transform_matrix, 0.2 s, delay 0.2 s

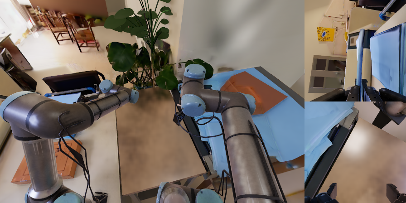R 365 -228 280, -1 0 -100, -65 76 0, 88. L 555 437 219, -6 99 -14, 10 -13 -99, 7. Camera -54 -67 898, 67 0 -74, -2 -100 -2
right matrix: -0.762 -0.648 -0.006 0.365 -0.648 0.762 0.001 -0.228 0.004 0.004 -1.000 0.280; gripper: 0.088
left matrix: 0.994 0.097 -0.058 0.555 0.071 -0.130 0.989 0.437 0.088 -0.987 -0.136 0.219; gripper: 0.007

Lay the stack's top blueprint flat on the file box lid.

right matrix: -0.763 -0.647 -0.006 0.364 -0.647 0.763 0.000 -0.227 0.005 0.004 -1.000 0.280
left matrix: 0.994 0.074 -0.085 0.502 0.094 -0.127 0.987 0.426 0.062 -0.989 -0.133 0.196; gripper: 0.000
